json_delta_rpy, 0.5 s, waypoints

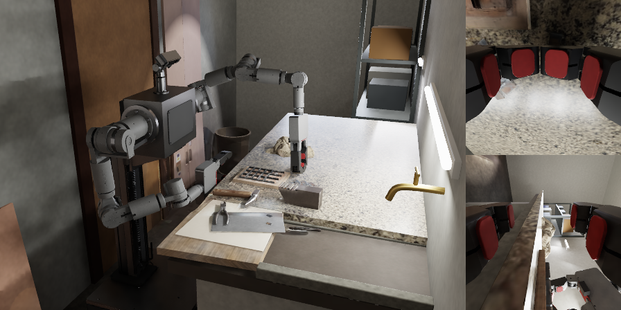R 234 194 11, 7 100 0, 1 0 100, 106. L 585 221 -1, 10 -16 -98, 11 98 -15, 0. Camera 936 -1679 798, -32 88 -34, 94 34 0

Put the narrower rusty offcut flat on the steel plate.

{"left": {"position": {"x": 0.0, "y": -0.7, "z": -4.5}, "rotation": {"roll": 0.0, "pitch": 0.1, "yaw": 0.0}}}
